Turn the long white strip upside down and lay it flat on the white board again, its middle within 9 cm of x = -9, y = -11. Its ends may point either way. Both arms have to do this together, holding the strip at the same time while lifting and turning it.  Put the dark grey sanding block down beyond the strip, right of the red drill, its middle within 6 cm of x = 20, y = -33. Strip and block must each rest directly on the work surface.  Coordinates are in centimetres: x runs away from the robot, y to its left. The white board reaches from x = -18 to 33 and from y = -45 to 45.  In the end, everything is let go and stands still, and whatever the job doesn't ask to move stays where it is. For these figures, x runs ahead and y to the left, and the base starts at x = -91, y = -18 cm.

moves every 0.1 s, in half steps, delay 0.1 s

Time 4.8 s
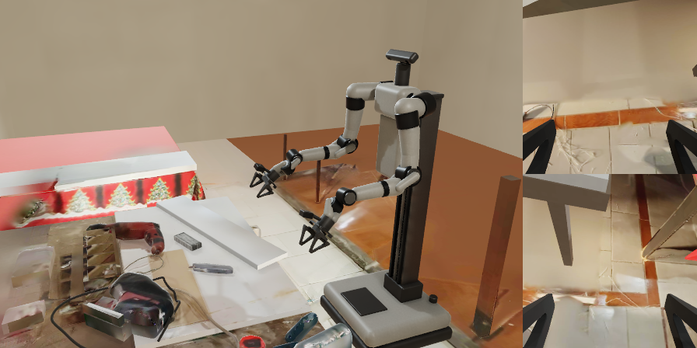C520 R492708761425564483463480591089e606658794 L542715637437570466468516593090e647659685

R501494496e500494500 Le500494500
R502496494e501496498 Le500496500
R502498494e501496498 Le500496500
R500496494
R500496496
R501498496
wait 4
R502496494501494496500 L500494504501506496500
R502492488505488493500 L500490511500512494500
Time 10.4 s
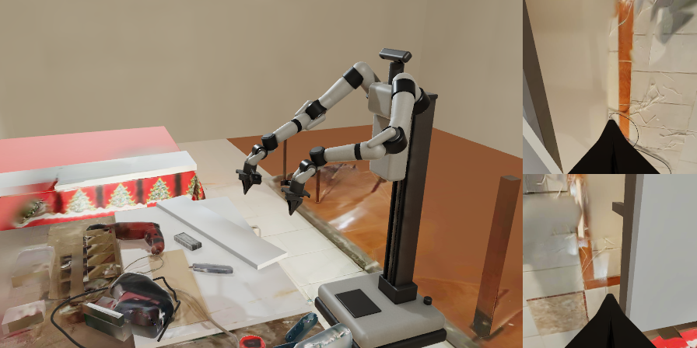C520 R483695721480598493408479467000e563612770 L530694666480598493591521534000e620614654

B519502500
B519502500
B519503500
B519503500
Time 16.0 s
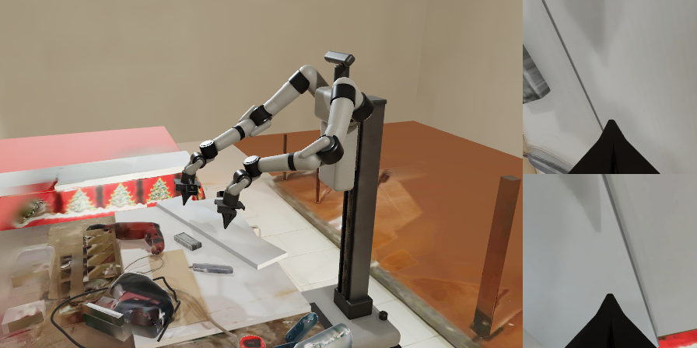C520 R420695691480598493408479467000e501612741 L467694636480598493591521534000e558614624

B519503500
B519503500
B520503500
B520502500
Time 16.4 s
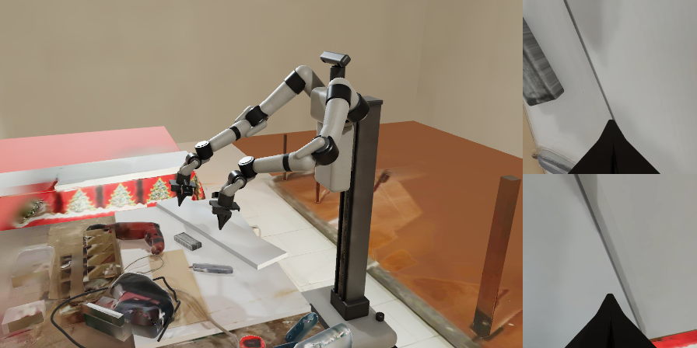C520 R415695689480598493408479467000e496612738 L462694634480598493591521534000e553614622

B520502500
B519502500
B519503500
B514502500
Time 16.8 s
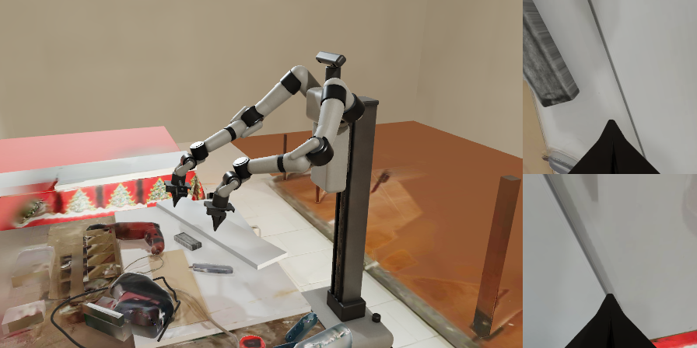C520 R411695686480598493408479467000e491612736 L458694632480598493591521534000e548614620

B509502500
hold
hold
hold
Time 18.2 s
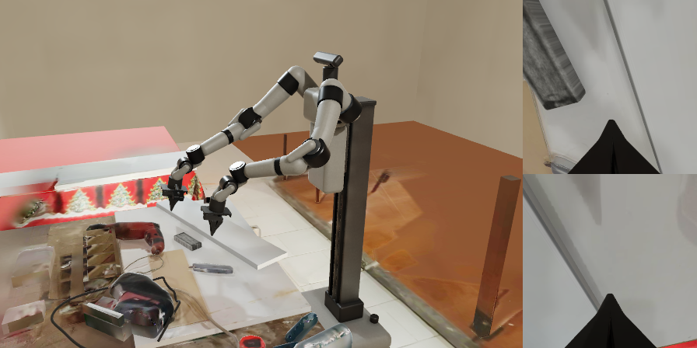C520 R408698684481598493408480468000e490613730 L456698629480598493592521534000e546615619

R502514490 L501514496
R502514490 L500514496
R503514491 L500512496499502502500
R505516491 L501514498
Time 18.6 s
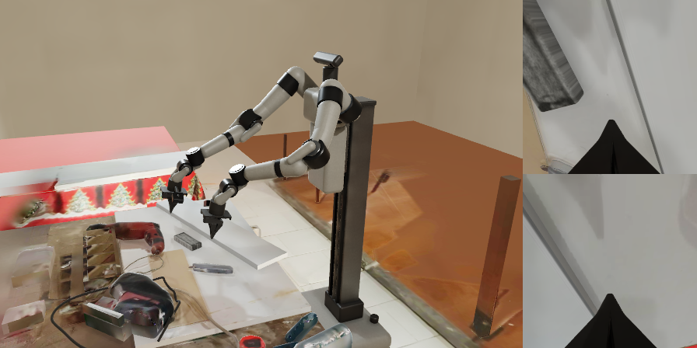C520 R408700683481598493408479468000e490615727 L456700628480598493592521533000e546616619

R505516491 L503516499
R507516494 L503514497
R509516493 L500514500
R505514491 L497514501
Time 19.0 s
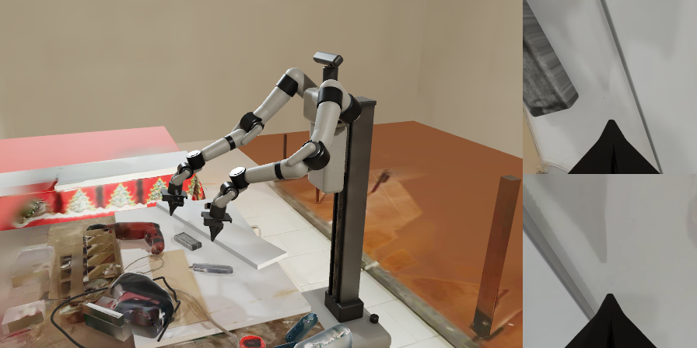C520 R408703683480598493408479468000e491617726 L456702627480598493592521533000e546617620

R505512493 L499514502
R509516493 L501516503
R507516492 L500516500
R505512493 L500514500
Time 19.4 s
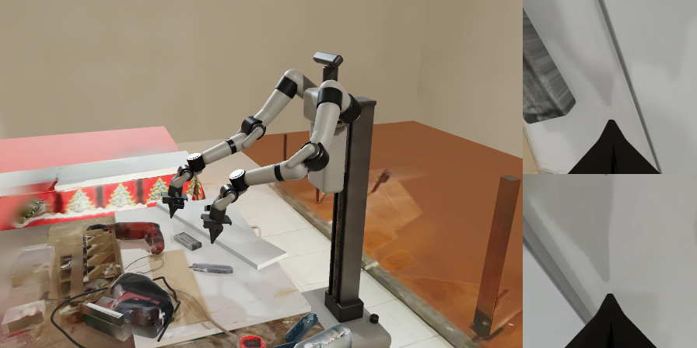C520 R408706683480598493408479468000e493621724 L456705627480598493592521533000e545619621

R510514489 L501512503
R508512490 L499510502
R505510493 L499510502
R501510496 L500512500
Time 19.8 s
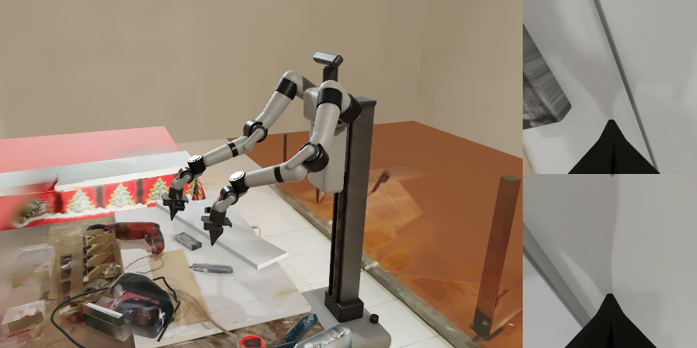C520 R408708683480598493408479468000e495624721 L456707627480598493592521533000e545620621

R501514496 L500514500
R504516495 L500516500
R504516495 L500518500
R503516497 L500516500
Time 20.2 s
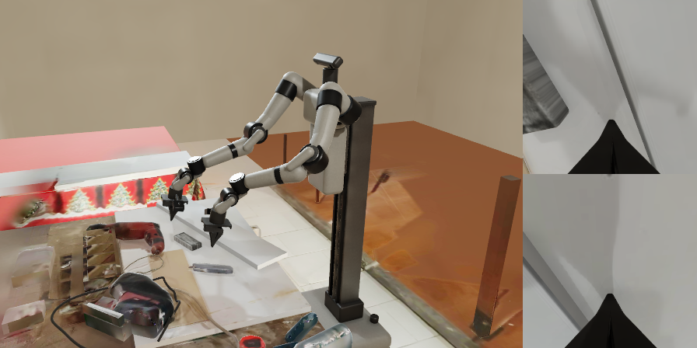C520 R408708683480598493408479468000e495625721 L456708627480598493592521533000e545621621

R500500500 L500500500
L500500500
hold
R503502499
R501494509501502503500 L510496502
R516498504500500500500 L510496502
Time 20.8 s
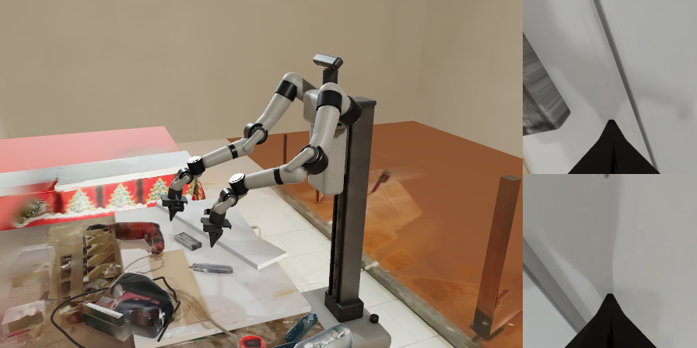C520 R408708682480598493408479467000e495625720 L455708627480598493592522533000e545622621

R530496507e529586577 L515488506e513494488
R542496513e545626602 L523490508e518500481
R564514528e551624604 L524498511
R573544546503502492500 L530514498
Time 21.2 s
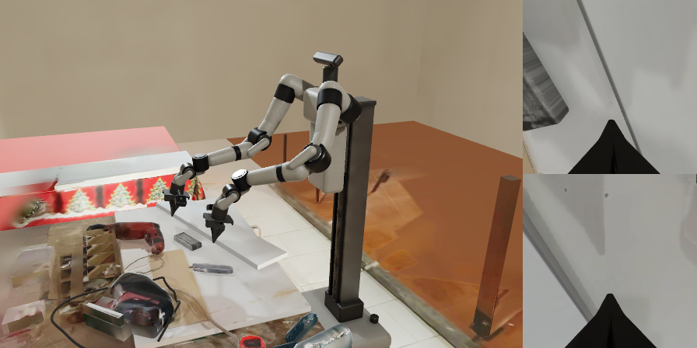C520 R412702681477597491409475466000e500636730 L458706630479597494592522532000e547620620

R564538547504504495500 L527508497
R563526536504502495500 L526506505
R565526531 L529508509
R565526531502502494500 L531512509
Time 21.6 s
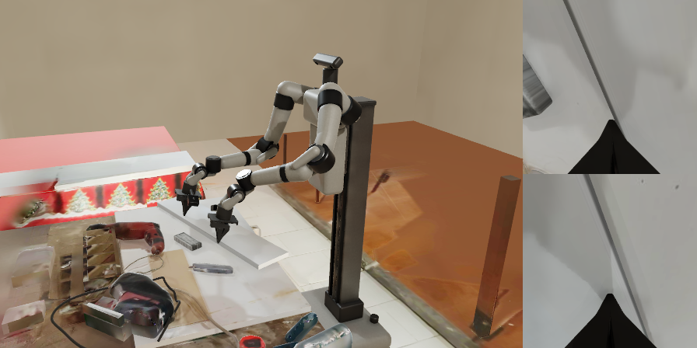C520 R421704686477597491409476466000e508647742 L461705629478597492592523532000e550619618

R565526531 L533514510
R565526531504500495500e529520554 L535514509
R565526531504500495500e527514555 L538516512
R565526531502502494500 L537518509
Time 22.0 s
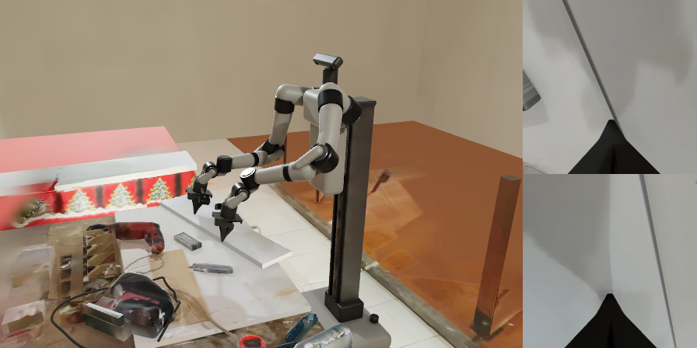C520 R433704690477597492409476466000e515653751 L465705631477597492592524532000e553618616

R565526531502502494500 L539518510502498494500
R568526530505500493500 L541518511502498494500
R568526530505500493500e524504550 L541520511502498494500
R560526527503500492500e517498545 L535520509
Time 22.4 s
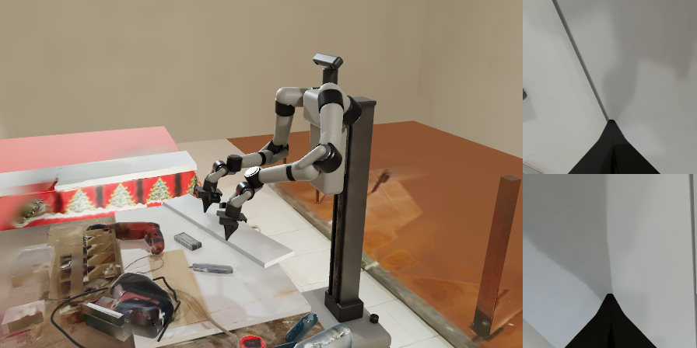C520 R443704694477597492409476467000e520655760 L469704633477597492592524532000e555618615

R550524525502500494500 L533520508502498494500
R540524519502502494500 L530520507502498494500
R533524514502502494500 L528520504
R524524509504500495500e500496513 L522518504
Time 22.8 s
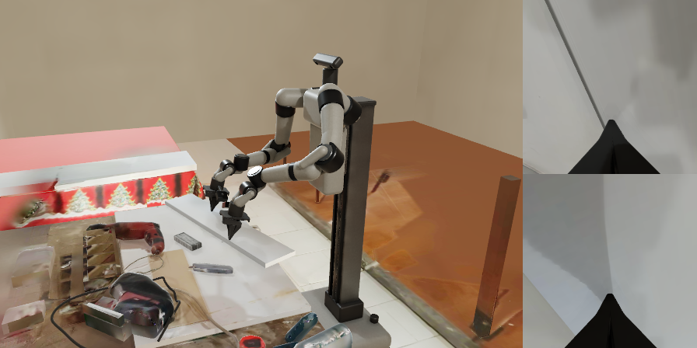C520 R449704697477597491409476467000e522654766 L471704634477597492592524532000e556617614

R520524510504500495500e496496511 L520520503
R517524506502500494500 L518518504
R515524506502500494500 L518518504
R514524507502500494500 L518518504
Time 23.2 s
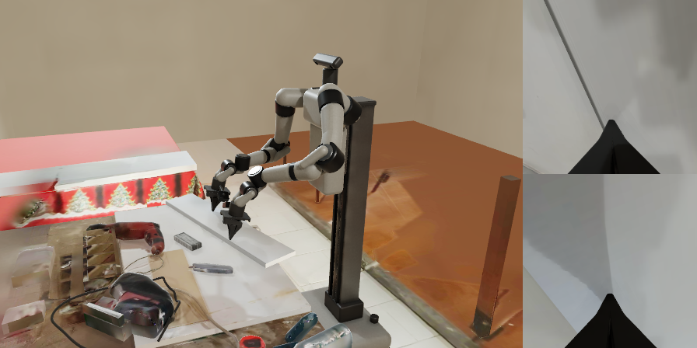C520 R449704697477597492409476466000e522653767 L472704634477597492591524532000e557617614

R515524506502500494500 L518518504
R515524506502500494500 L518516504
R514524507502500494500 L518516504
R515524506502500494500 L516518504
R514524507502500494500 L516516504
R515524506502500494500 L516516504
R511486504502500494500 L514478503
R508448501502500494500 L513440500
R500450472503498492500 L529442491
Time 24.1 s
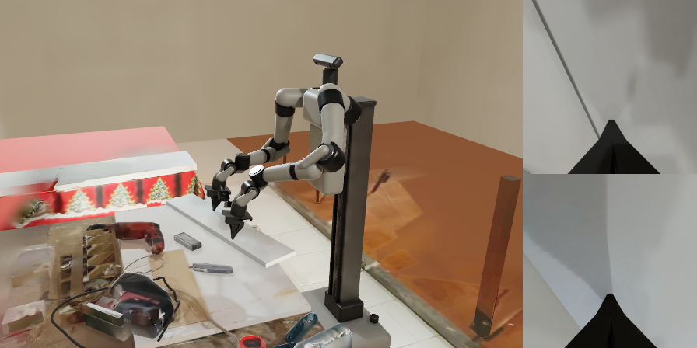C520 R451703698481598493408480466000e520652767 L476703635481598494592520533000e558616613

R487466442502494494500e438468466 L538456478498498506500
R494490440503494492500e442466468 L546482479497496503500
R494492442502492494500 L560496482
R487492438502494494500 L564498488499498502500
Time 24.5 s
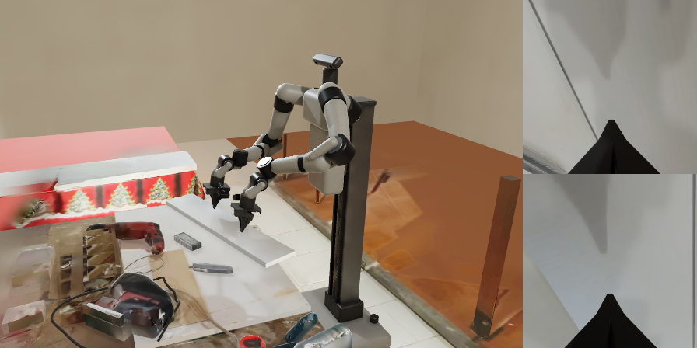C520 R451698689486599495409485462000e512647762 L484696634481598493592520534000e565609608

R500498436501492492500e459472451 L556496487
R501496434501492492500e455464449 L558498483497496501500
R488492436504494495500 L562496487
R487490438502494494500 L557496489
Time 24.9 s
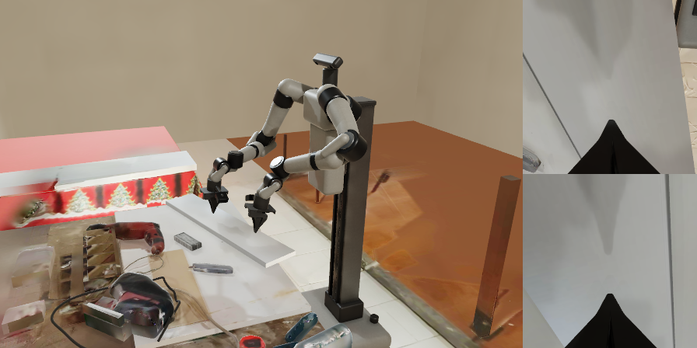C520 R451698678493600498410493458000e504642753 L497696632481598493591520535000e573604606

R501492428501490492500e468464437 L559498485497496501500
R503498429503490491500e468456431 L561496486
R491494437503492497500 L557498489
R489494432501492496500 L558504487
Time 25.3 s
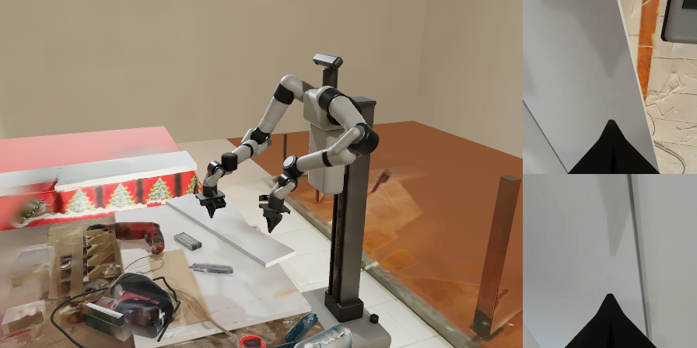C520 R451698668500600501412500453000e499636742 L509696631481598492591521537000e581599605

R493504431500492494500 L552504492499498504500
R495506438500494496500e490458428 L553508494
R496500460e487462459 L527504495e505476504
R491506479 L503514497e489494502
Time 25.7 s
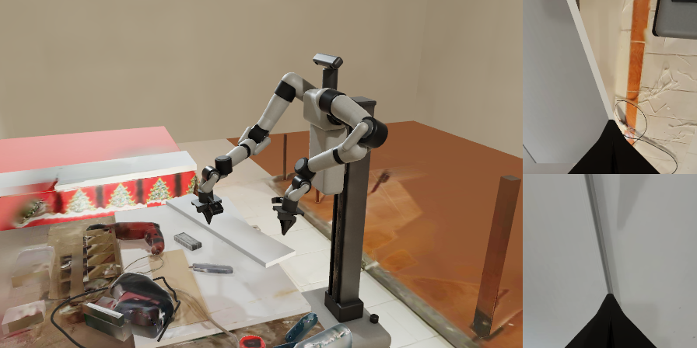C520 R450699657505600503414505449000e498630728 L521698630481598492590520538000e587594605

R491524490 L480516490497500507500
R495536496 L472514496497502509500
R498530495499500504500 L484518503
R496520492 L490518503
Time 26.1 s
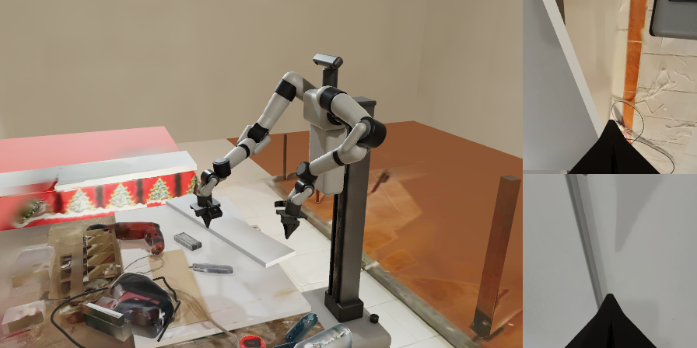C520 R449702654504600502414505449000e497628724 L524701630482598492590520539000e586594605

R496516492e500492489 L489514500
R496518494e499490487 L489512496
R494514493 L489512496
R495512490 L486512497
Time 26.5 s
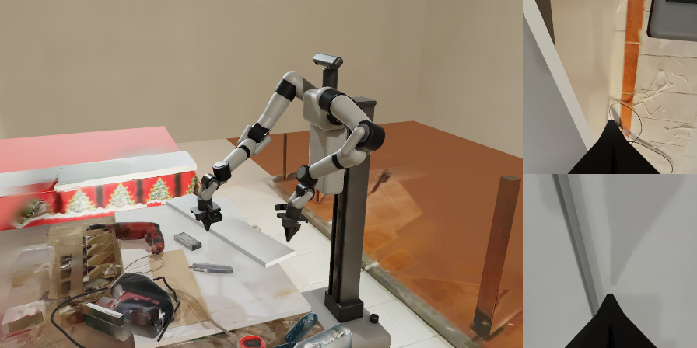C520 R449706654503600502414504449000e498627722 L526705631483598493590519539000e585597605

R495508490 L484508498e487504501
R495506496 L484502496e487500501
R497502497 L482494497
R497502497 L474490495500502506500
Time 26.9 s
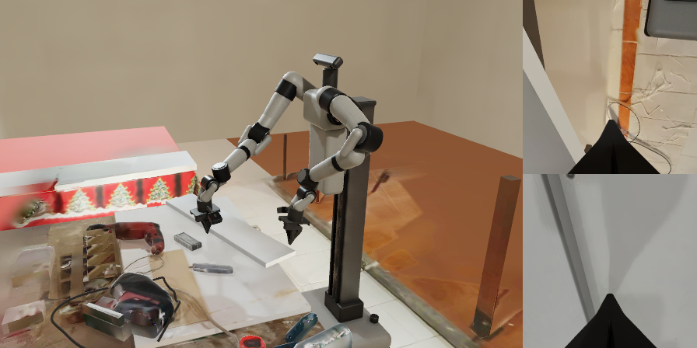C520 R448707653503600502414504449000e498627720 L527708632483598492590518539000e584598606

R496502499 L478492496
R497502497 L481494493
R496502499 L487498495
L492500499
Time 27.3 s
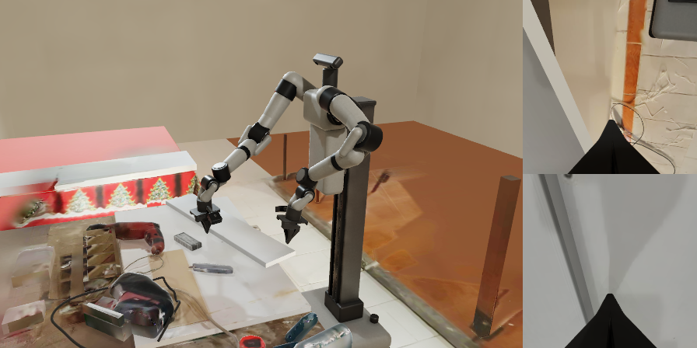C520 R448707653503600502414503448000e498627720 L525707631482598492590520539000e584597606

L494500500
hold
hold
hold
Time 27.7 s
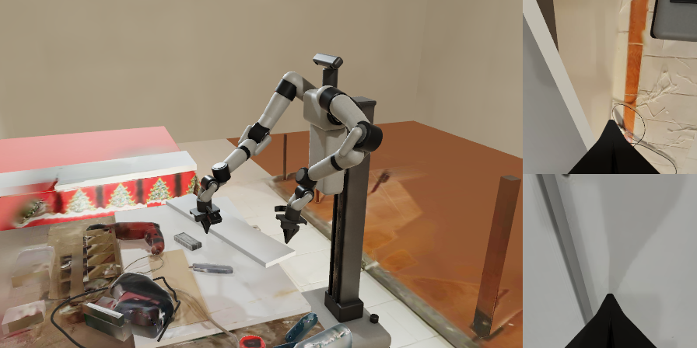C520 R448707653502600501414503448000e498627720 L524707631481598493590521538000e584597606

hold
R507506505 L494506493
R514510509501500496500 L489510489
R526510522505502491500 L481508482
R532510535507504486500 L477506481
R540508547507512488500 L485502477500502500500
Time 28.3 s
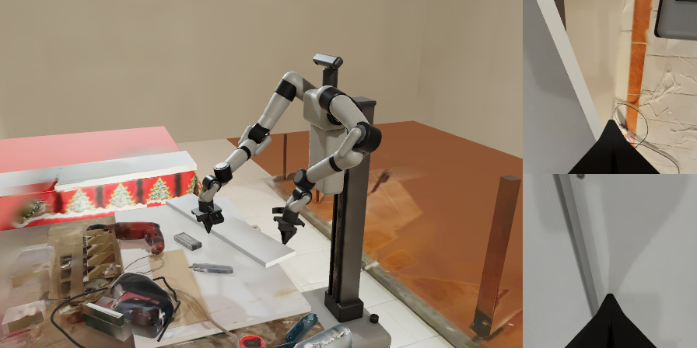C520 R450708653503600502415503448000e498628722 L522708629480598492590521538000e583598605

R547508558506520489500 L495502474497504501500
R557514564503520491500e492512567 L500500472497506501500
R562520564503520491500e493506566 L500498470497506501500
R553516554505516493500 L496496471
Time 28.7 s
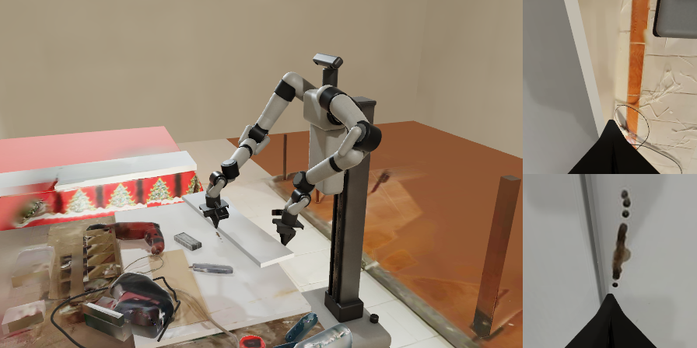C520 R458706662506600503410507458000e497630733 L521708626481598494591519536000e583597605

R540512543502514494500 L496498475
R528508528501510496500 L495498479497502501500
R524512522502508494500 L496498482
R520512514502504494500 L495498485
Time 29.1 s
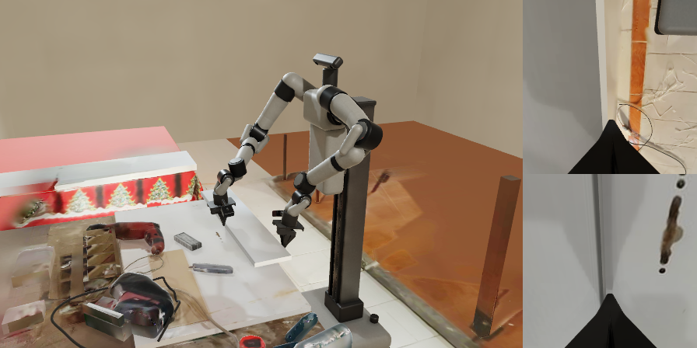C520 R463707668507600503407507465000e497631740 L521708623481598495592519535000e584596605

R515512512502502494500 L494498487
R514512509502502494500 L496498488
R514512509502502494500 L496498488
R514512509502502494500 L496498488
R514512509502502494500 L495498490
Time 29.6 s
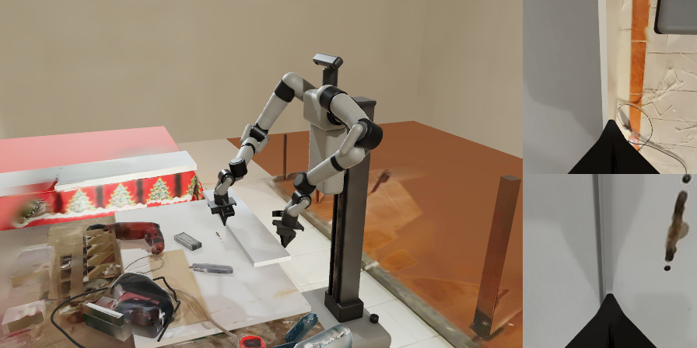C520 R464707669507600503406507466000e497631741 L521708623481598495592519534000e584595605

R512510507 L496500492
R511510504 L497500497
R509508503
R507508503
